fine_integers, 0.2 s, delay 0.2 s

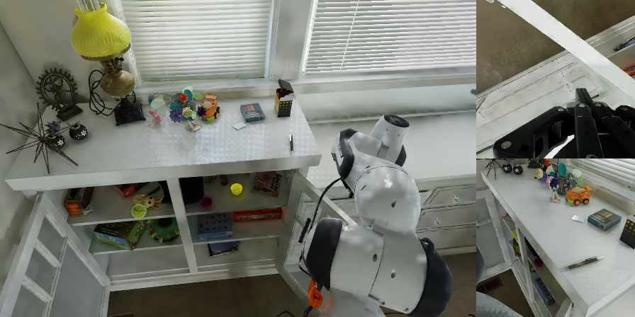R 412 -447 -38, 7 4 -100, 69 72 8, 0. Camera -16 192 793, 64 -29 -71, -41 -91 1
41191,-44742,-3823,11533,28626,954,4

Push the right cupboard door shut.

39784,-46742,-9347,12210,29491,1226,0
